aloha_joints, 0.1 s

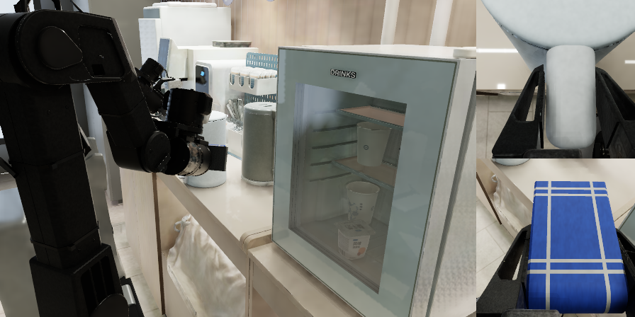R joints 38 90 -20 -45 12 -5, 255 -79 250, 59 73 -35, 78 -63 0, 52. L joints 14 96 -39 -11 -10 8, 349 382 212, 71 1 -70, 2 -100 0, 32. Camera -4 -720 494, 43 84 -33, 89 -45 1
[0.236, 1.683, -0.674, -0.185, -0.173, 0.139, 0.36, 0.671, 1.575, -0.353, -0.791, 0.216, -0.090, 0.57]

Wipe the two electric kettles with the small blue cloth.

[0.386, 1.714, -0.736, -0.172, -0.228, 0.225, 0.00, 0.666, 1.576, -0.352, -0.774, 0.222, -0.095, 0.12]
